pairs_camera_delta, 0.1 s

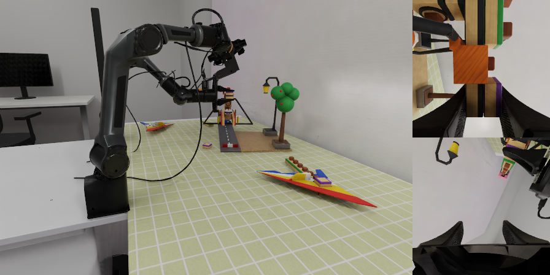R 94 -319 898, 26 -10 96, -90 33 28, 62. L 108 -186 1006, 97 -7 24, 0 -96 -28, 31. Camera 319, 1 -96 -28

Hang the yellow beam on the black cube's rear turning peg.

R: position x=+0 y=+0 z=+0 grip=-1 | L: position x=-1 y=-2 z=+4 rotation rx=-0.2 ry=-0.3 rz=+0.3 grip=-31
